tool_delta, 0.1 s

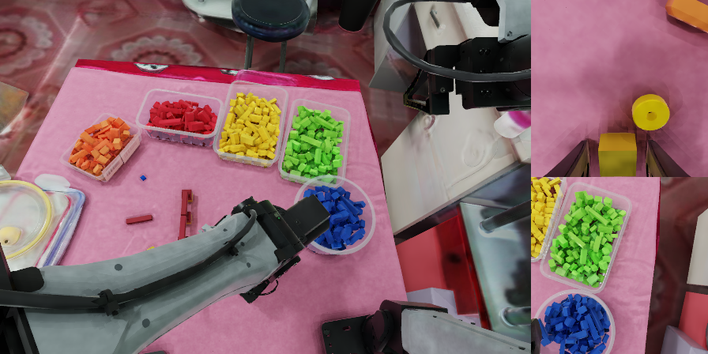R 256 247 253, -6 88 48, 99 0 13, 98. L 28 544 75, 0 100 0, 66 0 76, 35. Camera 560, 8 89 45, 100 -9 0

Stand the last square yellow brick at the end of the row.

R500500500500500500500 L500500500500500500498
